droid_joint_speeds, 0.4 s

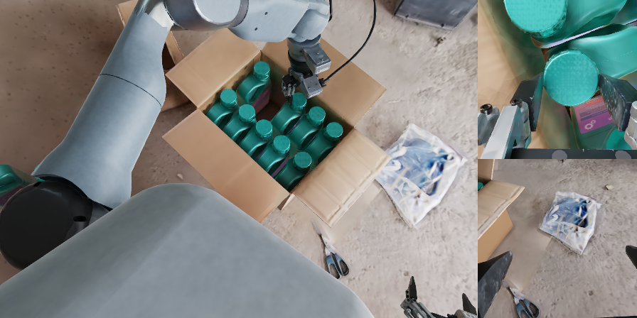R joints -123 68 71 136 27 -27 -30, 300 -328 386, 79 22 -58, 29 -96 2, 101. L joints 149 75 -61 -53 -48 -15 51, 563 148 221, -10 -18 -98, -87 49 0, 48. Camera 82 8 1184, 24 17 -96, 58 -81 0

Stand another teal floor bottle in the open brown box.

[0.00, 0.00, 0.00, 0.00, 0.00, 0.00, 0.00, 0.00, 0.00, -0.01, 0.00, -0.02, -0.01, 0.03, -0.02, 0.38]
